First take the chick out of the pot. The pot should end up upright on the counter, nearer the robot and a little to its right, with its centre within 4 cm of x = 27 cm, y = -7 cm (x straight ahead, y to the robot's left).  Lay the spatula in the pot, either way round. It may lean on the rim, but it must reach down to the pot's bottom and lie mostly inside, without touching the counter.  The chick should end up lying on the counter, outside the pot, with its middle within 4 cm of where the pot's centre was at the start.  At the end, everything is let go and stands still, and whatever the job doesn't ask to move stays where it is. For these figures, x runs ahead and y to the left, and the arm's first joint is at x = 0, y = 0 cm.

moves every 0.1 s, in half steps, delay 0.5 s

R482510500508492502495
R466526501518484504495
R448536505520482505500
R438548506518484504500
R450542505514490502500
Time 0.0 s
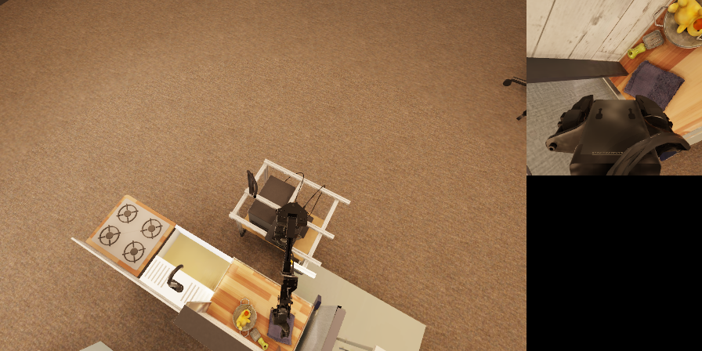C564 R515791242497585448523450417049

R448540507514492502500
R444544507516488502500
R442546507516490502500
R440546510516488502500
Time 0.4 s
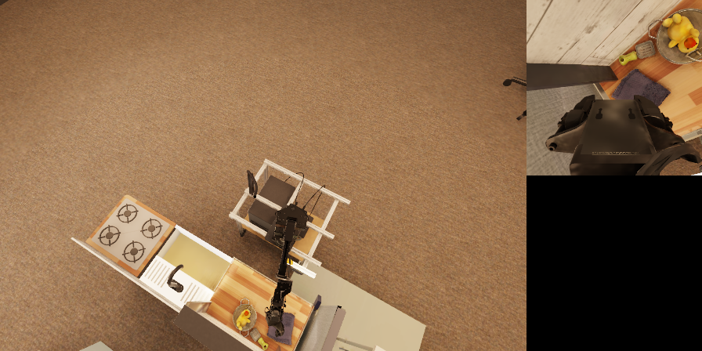C564 R507796243499590456538460417045

R440548512516486504500
R440546512516490504500
R446544511518488504500
R454540507516484504500
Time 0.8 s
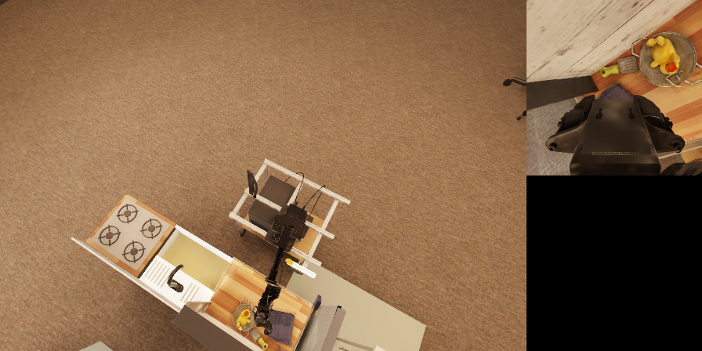C564 R498802244498593464545468417045

R462536507514486504500
R476526507510494502500
R482522506510492502500
R482522504512488502500
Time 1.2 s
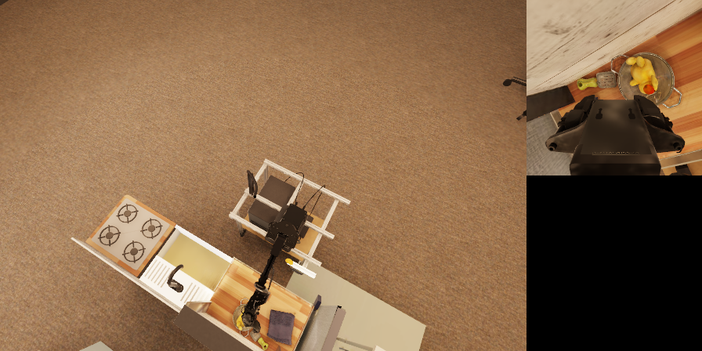C564 R486811246498597474555480419045

R482524504512490502500
R484522504512490502500
R488518504508492500500
R492518502508490502500
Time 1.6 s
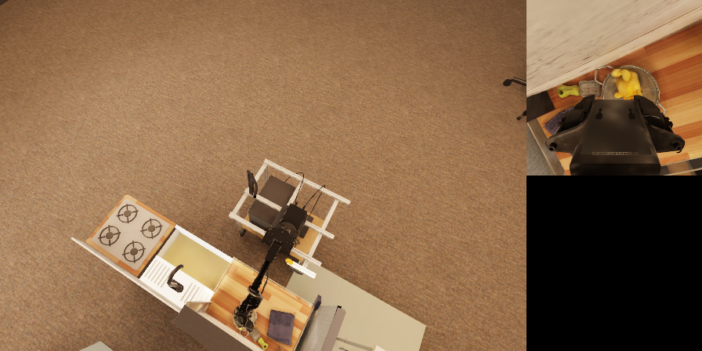C564 R481815247497598480560486422045

R494520502512486504500
R496522500516484504500
R500520498512486502500
R502514498506492500500
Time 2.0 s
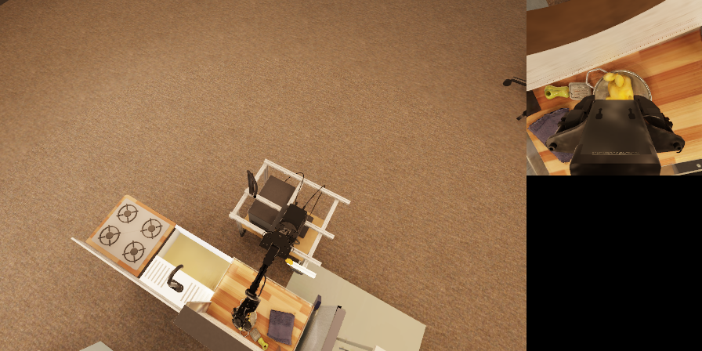C564 R478817247496599486566492425045

R502510500504496498500
R502508500
R502508500
R502508500
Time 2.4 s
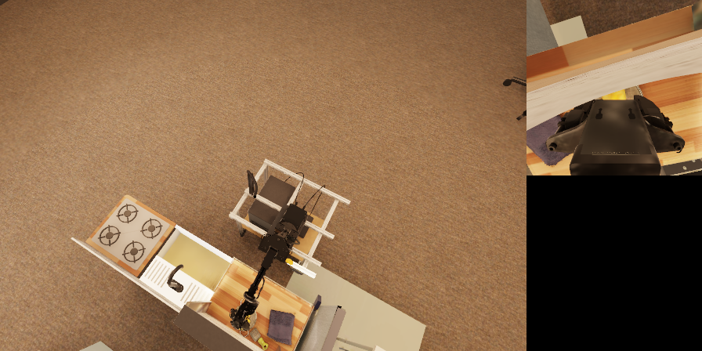C564 R476819248493599492570499429045

R502506500
R502506500
hold
hold
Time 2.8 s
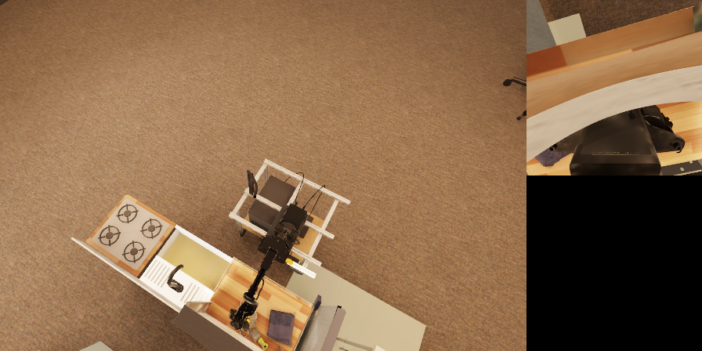C564 R476820248493600493571500430045

hold
hold
R506520502
R510536506502502500500
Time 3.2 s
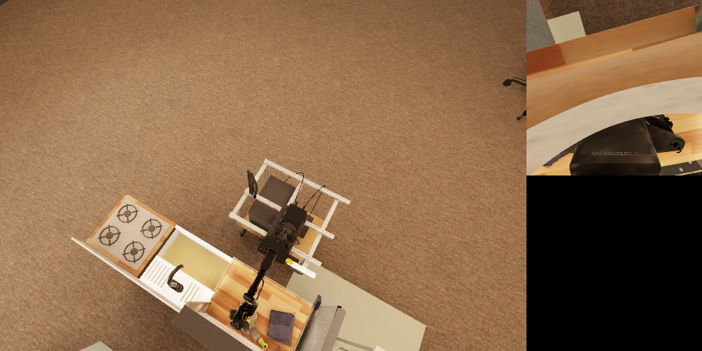C564 R476821248494600494572500430045

R512536506
R510536508
R504532504
R502528506
R504524506
R502516506
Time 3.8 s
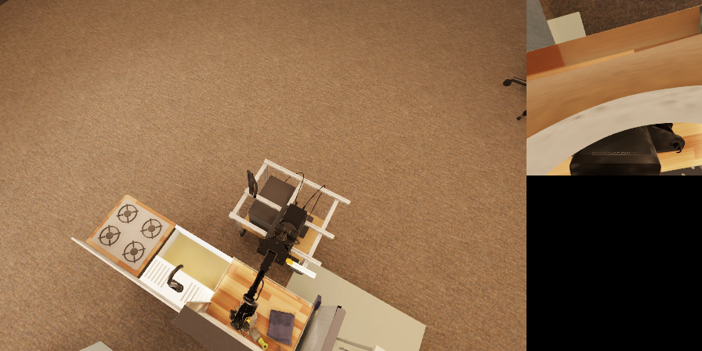C564 R476824248494600494572500431045

R502514504
R504516504
R504520506
R504520504
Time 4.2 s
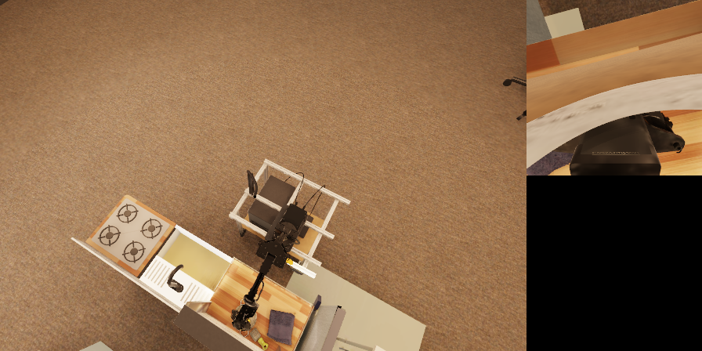C564 R476829248494600494573500431045

R504514504
R504508504
R502504504
R502506504
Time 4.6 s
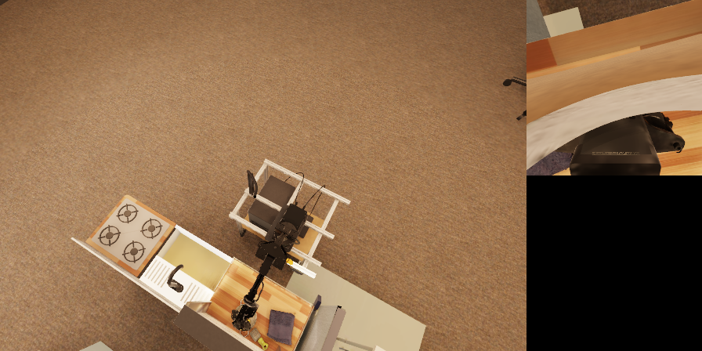C564 R476831248494600494573500432045

R502504504
R502506504
R502504504
hold
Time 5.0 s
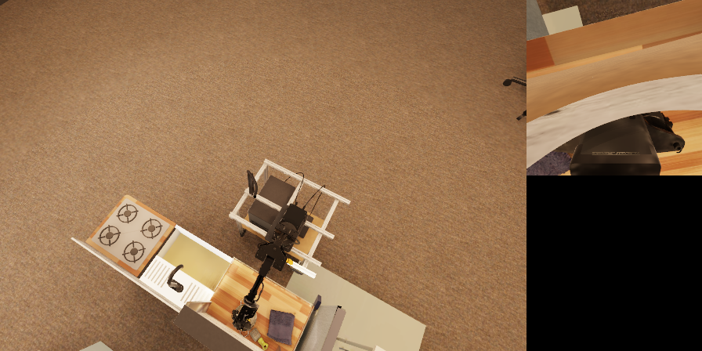C564 R477833248494600494573500432045

hold
hold
hold
R500500500500502500475
R500498498500502500475
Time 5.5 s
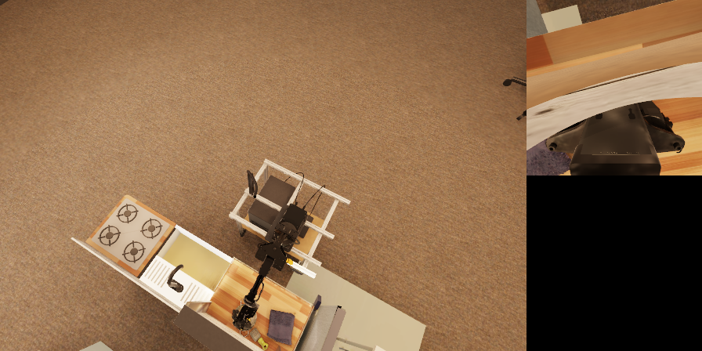C564 R477833248494600495573501432045

R500500500500500500486
R500500500500500500490
R500498498500500500491
R500500500500500500491
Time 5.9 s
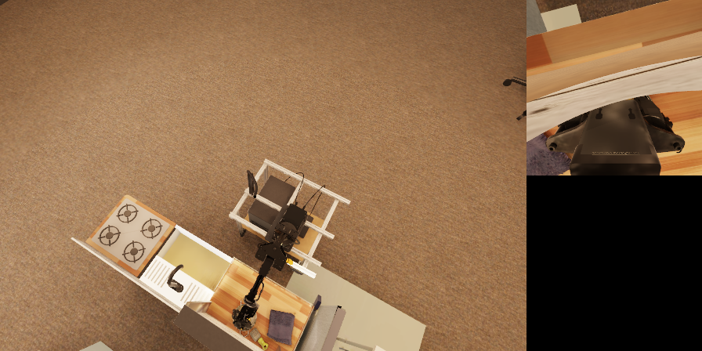C564 R477833249494600495573501432040

R498468494498500500490
R496438486494500502490
R490422492494502502490
R484412494494504502490
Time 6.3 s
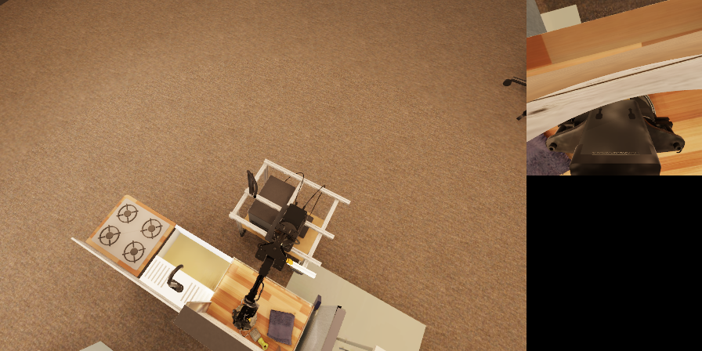C564 R477833248494600495573501431031

R488444496494502502490
R490474494494502502490
R494490498
R496492498
R496492498
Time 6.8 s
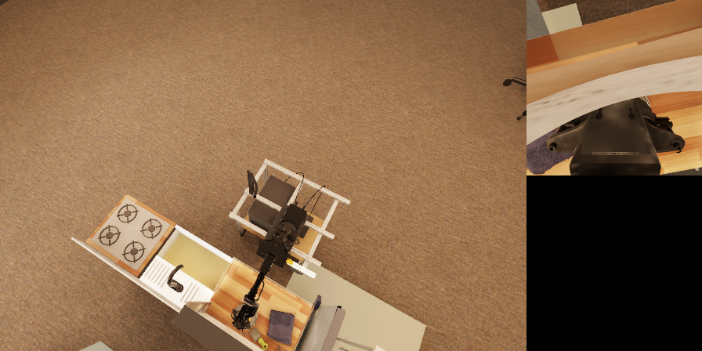C564 R477826249495600497573501431031

R494492498
R496492498
R496494498
hold
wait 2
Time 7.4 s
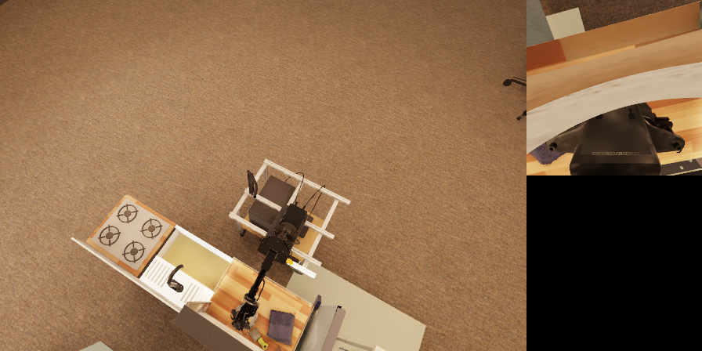C564 R477821248494600495572501431030

hold
R524510517508486496490
R549518533516474492490
R543514525512476494490
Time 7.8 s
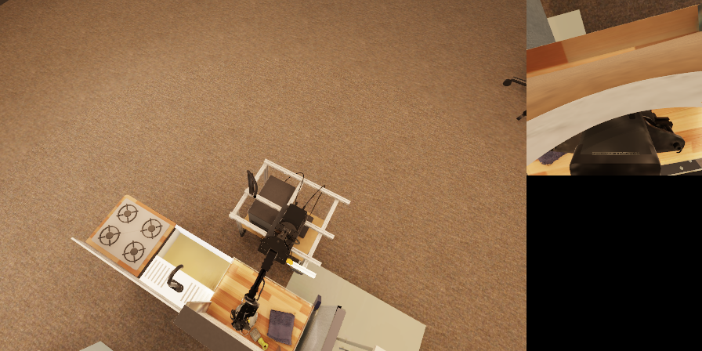C564 R477821248494600495572501431030

R547514527510478496490
R563514534508474496490
R563514532508476496490
R557518531508474496490
R555526531510472496490
R547524529510476496490
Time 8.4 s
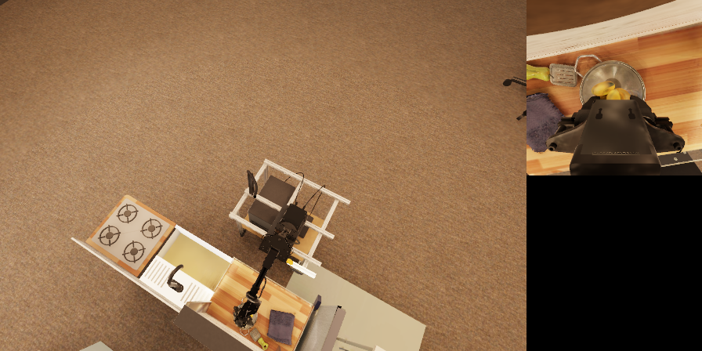C564 R481822253497600500576502436030

R533528519510478496490
R520532511508480496490
R516532510508482496490
R516530510508484496490
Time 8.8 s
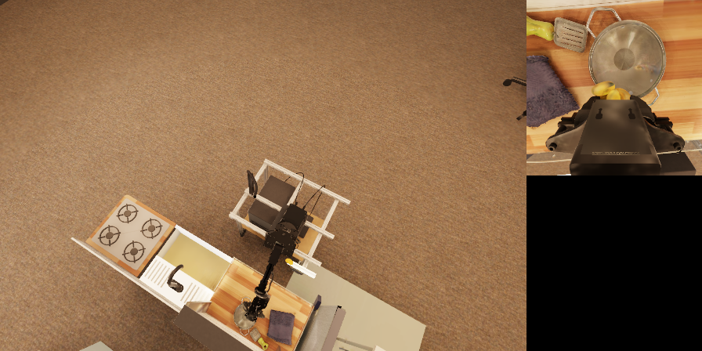C564 R492826260500600507584503447030

R514526510508486496490
R512524508506488498490
R510524506504490498490
R510524506504490498490
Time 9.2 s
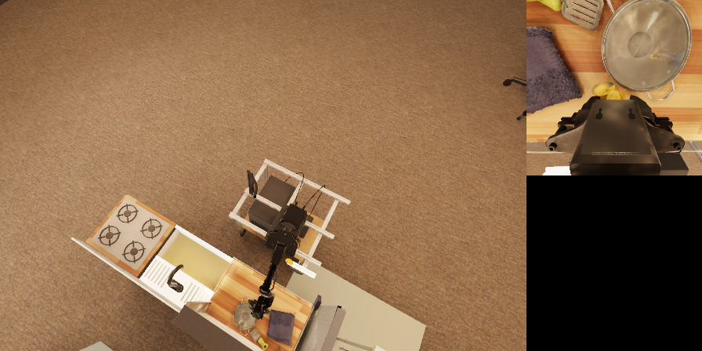C564 R495828262501600509588503453030

R508524506504490500490
R508520506502492498490
R508514506502492498490
R508510506504492500490
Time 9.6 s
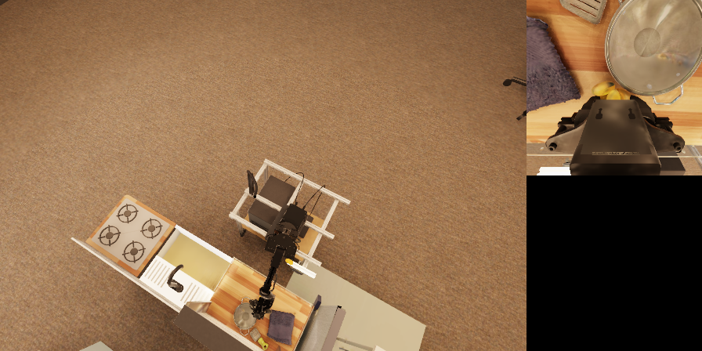C564 R496831262502599512590503456030

R508508506502490500490
R508508506502492498490
R508508506504492498490
R506506504502494500490
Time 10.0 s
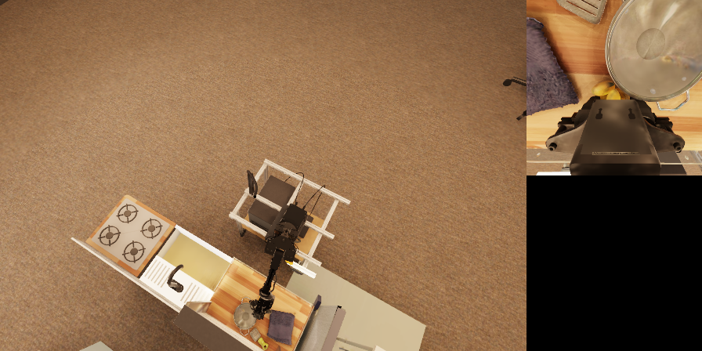C564 R496834262502599512590503457030

R504504502
hold
hold
hold
R500494502500498500516
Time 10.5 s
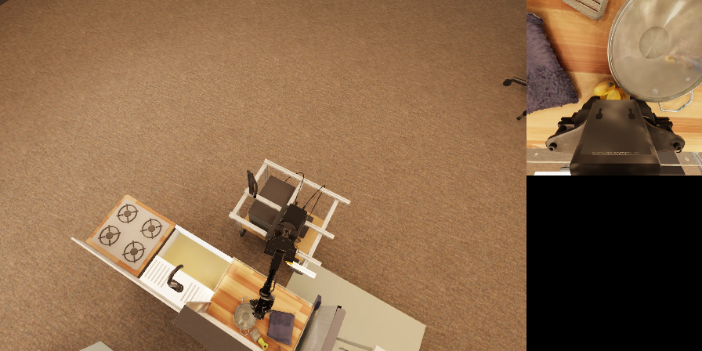C564 R497835263502599513591503459030

R502488500500498500516
R498464492498500500511
R496444484496500502500
R487434462492498510500
